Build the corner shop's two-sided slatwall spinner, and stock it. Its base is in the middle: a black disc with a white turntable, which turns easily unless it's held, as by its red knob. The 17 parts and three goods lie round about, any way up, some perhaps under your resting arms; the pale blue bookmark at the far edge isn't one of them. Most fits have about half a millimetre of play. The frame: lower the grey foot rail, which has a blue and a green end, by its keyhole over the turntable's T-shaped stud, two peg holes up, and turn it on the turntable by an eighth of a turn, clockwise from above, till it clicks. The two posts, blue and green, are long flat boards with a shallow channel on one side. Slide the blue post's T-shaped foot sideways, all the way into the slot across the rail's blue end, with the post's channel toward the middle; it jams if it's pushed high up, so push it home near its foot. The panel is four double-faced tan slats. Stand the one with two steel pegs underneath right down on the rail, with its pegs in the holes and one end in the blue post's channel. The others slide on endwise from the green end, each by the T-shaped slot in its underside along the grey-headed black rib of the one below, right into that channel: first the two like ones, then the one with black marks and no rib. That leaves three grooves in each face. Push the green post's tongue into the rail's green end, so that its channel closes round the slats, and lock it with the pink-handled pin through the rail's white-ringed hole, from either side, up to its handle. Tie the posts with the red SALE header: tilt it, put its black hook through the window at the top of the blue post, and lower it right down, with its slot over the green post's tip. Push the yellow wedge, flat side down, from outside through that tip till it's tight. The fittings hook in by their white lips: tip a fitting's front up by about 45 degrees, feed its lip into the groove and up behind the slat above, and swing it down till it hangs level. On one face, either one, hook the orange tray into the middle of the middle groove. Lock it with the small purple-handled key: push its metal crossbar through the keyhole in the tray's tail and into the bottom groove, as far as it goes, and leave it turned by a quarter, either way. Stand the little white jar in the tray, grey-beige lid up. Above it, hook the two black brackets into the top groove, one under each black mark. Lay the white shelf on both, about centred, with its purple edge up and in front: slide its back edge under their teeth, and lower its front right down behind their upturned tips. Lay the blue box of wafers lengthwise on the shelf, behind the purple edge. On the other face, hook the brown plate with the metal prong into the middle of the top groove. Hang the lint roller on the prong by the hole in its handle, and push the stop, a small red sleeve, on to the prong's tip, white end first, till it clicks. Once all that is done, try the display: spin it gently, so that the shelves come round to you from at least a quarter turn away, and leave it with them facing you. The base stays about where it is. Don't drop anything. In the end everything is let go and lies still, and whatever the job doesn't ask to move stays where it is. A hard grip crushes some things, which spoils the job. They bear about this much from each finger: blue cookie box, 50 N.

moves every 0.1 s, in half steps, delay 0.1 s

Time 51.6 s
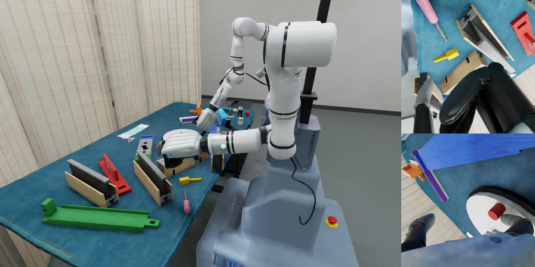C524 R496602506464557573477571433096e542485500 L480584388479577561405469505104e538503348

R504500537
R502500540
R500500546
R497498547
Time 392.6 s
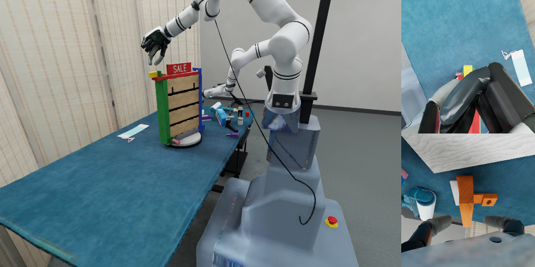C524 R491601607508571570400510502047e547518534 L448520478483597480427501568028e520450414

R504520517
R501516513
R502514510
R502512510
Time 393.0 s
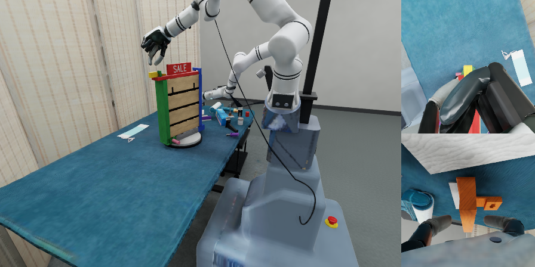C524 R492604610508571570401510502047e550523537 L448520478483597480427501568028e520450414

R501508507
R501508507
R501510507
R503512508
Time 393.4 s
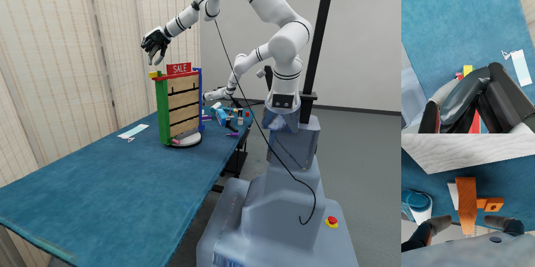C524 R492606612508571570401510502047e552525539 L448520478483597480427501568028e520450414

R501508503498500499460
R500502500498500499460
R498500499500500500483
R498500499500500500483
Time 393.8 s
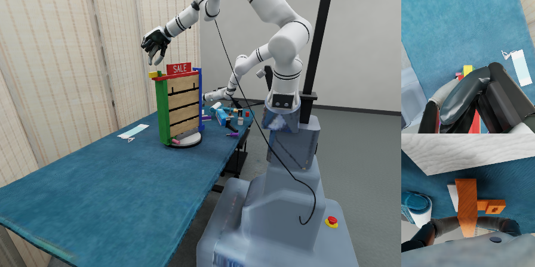C524 R492607613509571569401510502022e553526540 L448520478483597480427501568028e520450414

R498500499500500500483
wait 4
R500478500
R500454500
R495438502
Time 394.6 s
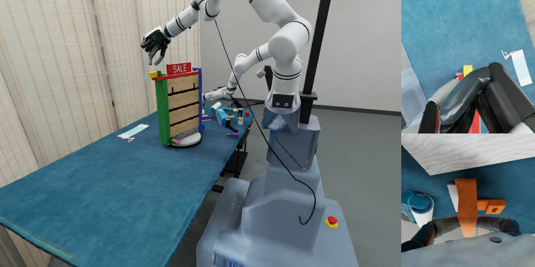C524 R493605613510572569401511502022e551523539 L448520478483597480427501568028e520450414

R495438502
R497464501
R497486501
hold
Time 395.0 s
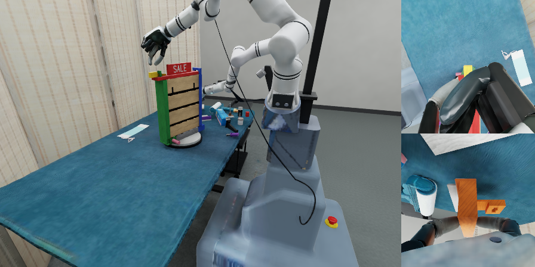C524 R492596613509572569401510502022e547514537 L448520478483597480427501568028e520450414

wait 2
R505456478502494496490
R513416455501490492490
R513394445502484490490
R521400441504482486490
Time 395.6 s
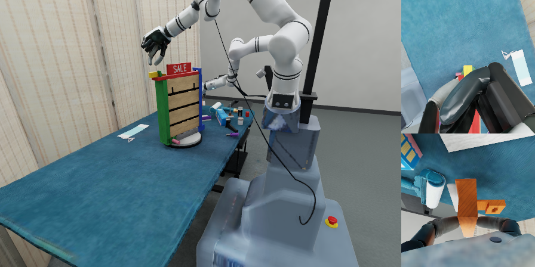C524 R494586607508571570401515497022e543503533 L448520478483597480427501568028e520450414

R530406441503480482490
R532406440502478481490
R539410440502476481490e527382479
R541414439500472480490e541382481
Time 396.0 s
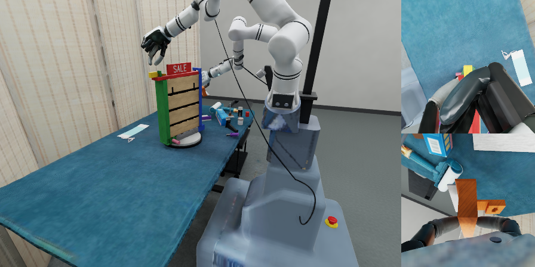C524 R500567594507569572406528482022e544480525 L448520478483597480427501568028e520450414

R544422438498470480490
R544424443501470478490
R545434445499468478490
R544438447498468480490
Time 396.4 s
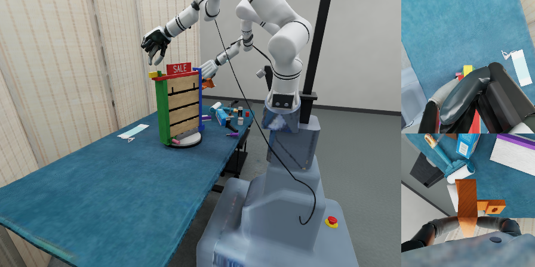C524 R509552580501570572418542461022e554459521 L448520478483597480427501568028e520450414

R546444450497468481490
R544448449496466483490
R541454455496466483490
R539460456496468485490
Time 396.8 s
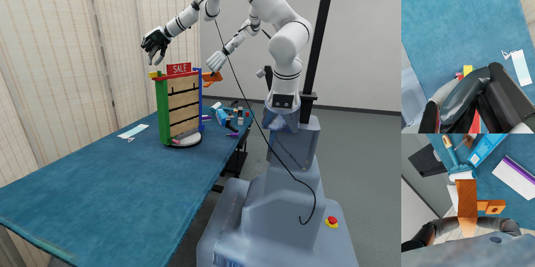C524 R519541569494573569436550442022e566447518 L448520478483597480427501568028e520450414

R525474472499478493490e532480496
R524476469497478492490e530482502
R533472458492470488490
R522478470496478494490
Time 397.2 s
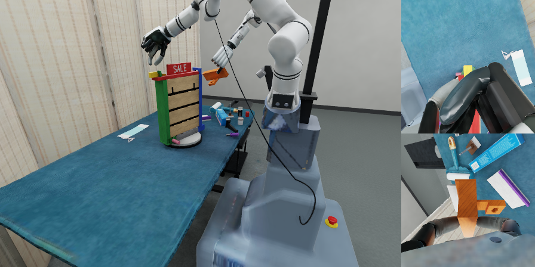C524 R526535561488576564453552429022e572442517 L448520478483597480427501568028e520450414

R523482471496478494490
R533478458491470490490
R537476449489464491490
R536480448488464493490
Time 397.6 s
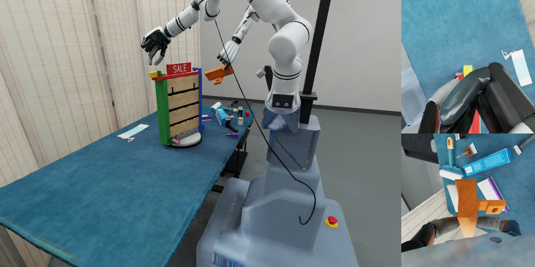C524 R532531552480580557472551419022e576440518 L448520478483597480427501568028e520450414

R534484447487464494490
R532488446488462497490
R529494447487462499490
R527498446487464501490
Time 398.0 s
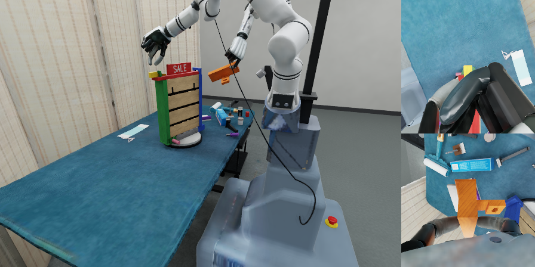C524 R539528541469585543498544410022e579440521 L448520478483597480427501568028e520450414

R522502449488464503490
R518506447488464503490
R512512446489464506490
R508514447490464509490
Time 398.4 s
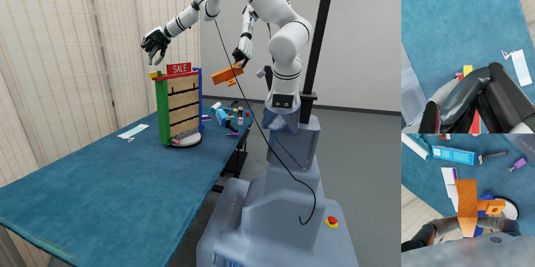C524 R543529530457587525521537410022e580440525 L448520478483597480427501568028e520450414

R503520447491466511490
R499526447492466514490
R489534450496466515490
R480538450497466516490
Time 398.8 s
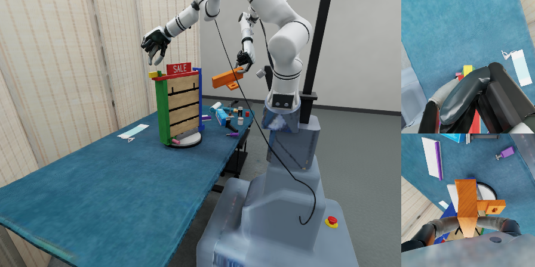C524 R543533519444582507541535416022e576442528 L448520478483597480427501568028e520450414

R470542454499470517490
R464546456499472517490
R475532472500482511490
R469532476502486512490
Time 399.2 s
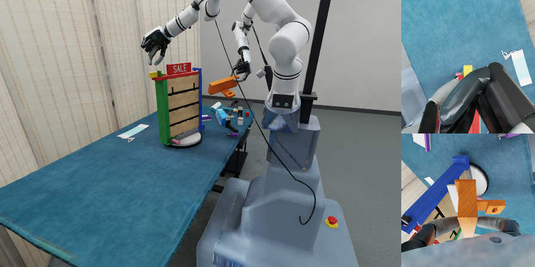C524 R537541510434575493554541426022e568447528 L448520478483597480427501568028e520450414

R455538472502482516490
R454544471503482514490
R453542473503484512490
R448542475505486513490
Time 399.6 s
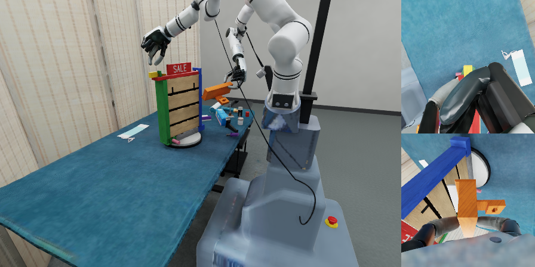C524 R529549504428568485558547434022e561452527 L448520478483597480427501568028e520450414

R445542476504486515490
R463530484502492510490
R462530486501494507490
R450536485502492510490
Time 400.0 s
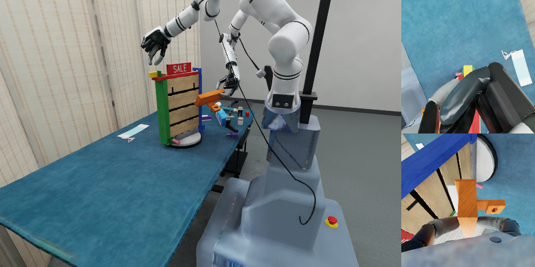C524 R520556500424562481559554440022e554459525 L448520478483597480427501568029e520450414

R441540481504490511490
R462526488503494508490
R466522492502496505490e486524507
R462524497502496505490
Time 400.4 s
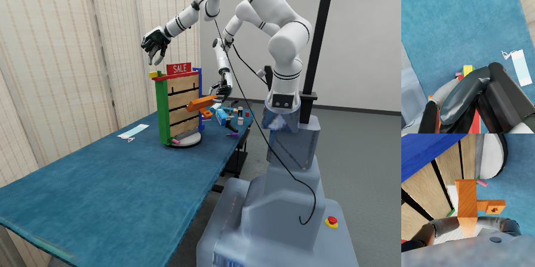C524 R510562497422558478559559445022e549465523 L448520478483597480427501568029e520450414

R460522496501496507490
R471520496500498504490
R477514497
R483510504
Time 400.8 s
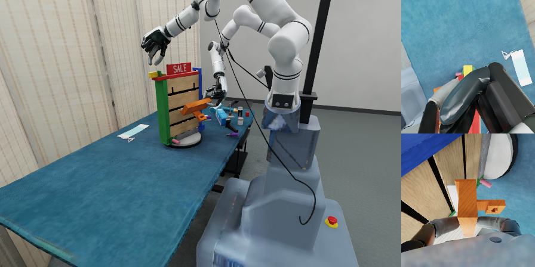C524 R504566497420556477558562447022e547470525 L448520478483597480427501568029e520450414

R486504507
R487504510
R490504509
R490504509
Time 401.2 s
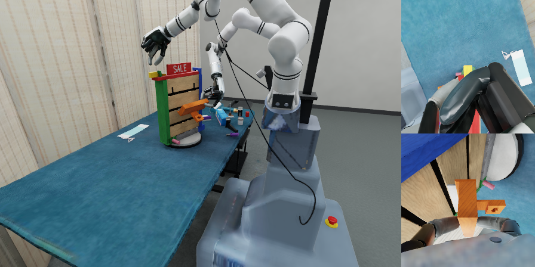C524 R501567498420555477558562447022e546473526 L448520478483597480427501568029e520450414

R490504509
R493504506
R498502504
R500502500
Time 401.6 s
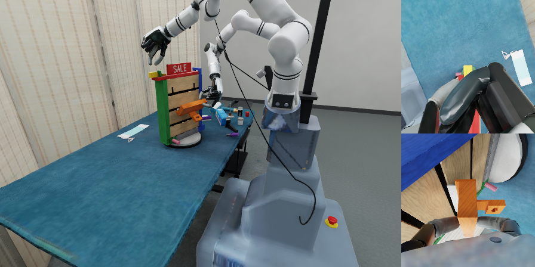C524 R499567500420555477558562447022e545475526 L448520478483597480427501568029e520450414

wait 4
R501500498
R502500494
R502498494
R499496497
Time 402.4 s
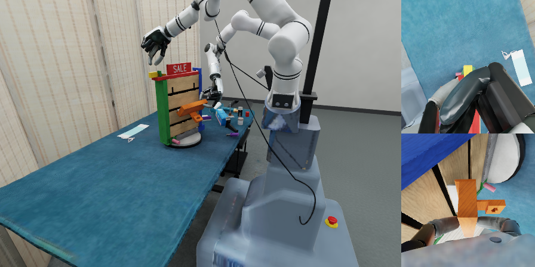C524 R500568499420556477558561447022e545475526 L448520478483597480427501568029e520450414

R496496498
R498498499
hold
hold
R498496499
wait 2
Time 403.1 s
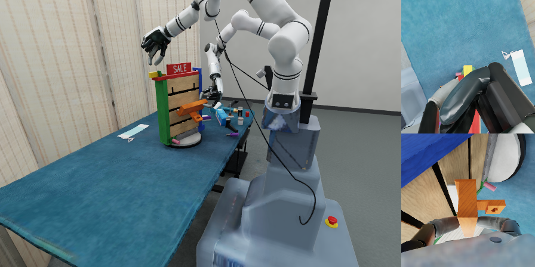C524 R500568499420555477558561447022e545475526 L448520478483597480427501568029e520450414

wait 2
R498498499
hold
R493498506
R487498510
R488500512
R491500511
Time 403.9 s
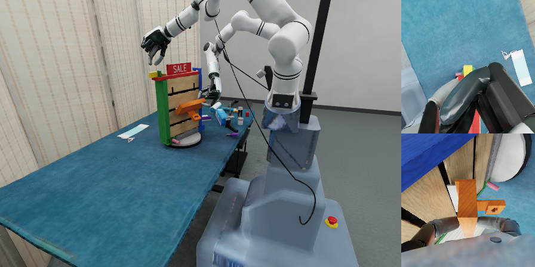C524 R497566500420555477558562446022e545476527 L448520478483597480427501568029e520450414

R490496513
R487494516
R489496515505500504490
R492500509507500509490
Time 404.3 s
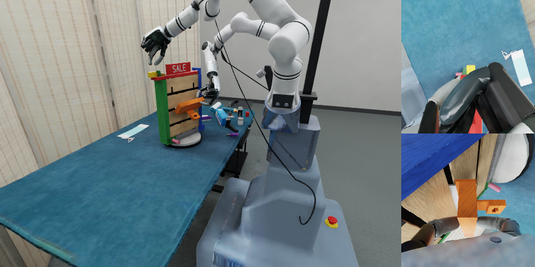C524 R496566502420555477558562447022e545477528 L448520478483597480427501568029e520450414

R497506501510500511490
R503508499512502512490
R503508499512502512490
R502510501512502512490
